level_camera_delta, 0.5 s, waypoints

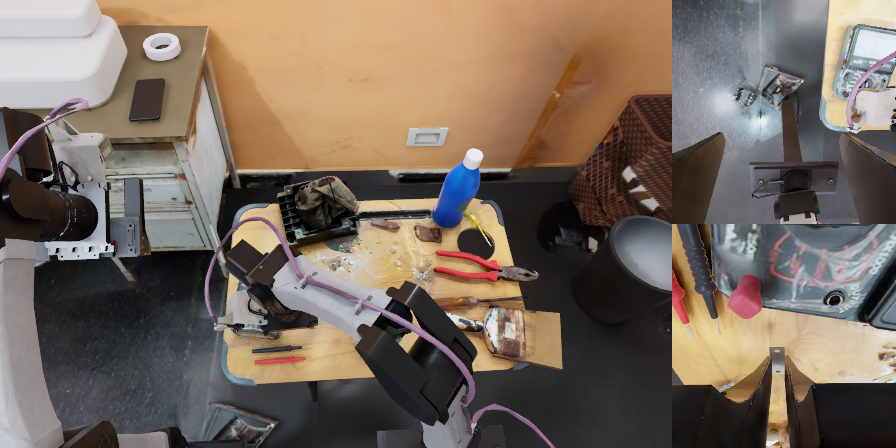R -43 809 244, 1 100 1, -11 -1 99, 9. L -311 544 270, 0 89 46, 100 -3 4, 87. Camera 847, 1 87 49, 100 -1 0

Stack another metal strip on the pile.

R542471488502573506491 L500500500500500500500
